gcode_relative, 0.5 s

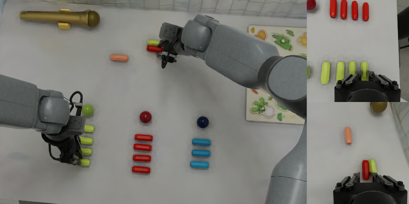R 588 10 22, 17 34 -92, 98 -11 14, 26. L 240 202 20, -27 -18 -95, -96 0 27, 18. Camera 118 -16 1331, 23 2 -97, 9 -100 0

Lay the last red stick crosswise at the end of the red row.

T1 G91 G1 X0.8 Y-1.3 Z-4.4 A0.0 B0.0 C0.0 S27.3
T2 G91 G1 X0.1 Y0.2 Z-2.7 A0.0 B0.0 C0.0 S0.0
